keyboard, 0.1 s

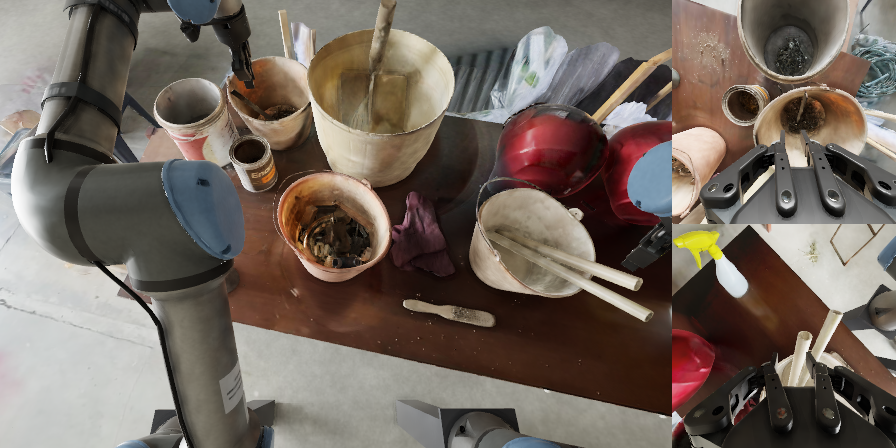R 551 532 190, 15 97 -20, -81 0 -58, 46. L -213 546 659, 4 100 0, -9 0 100, 26. Camera 790, 0 90 43, 100 0 0

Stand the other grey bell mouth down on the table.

L> d27 r7 s27 e7 j1
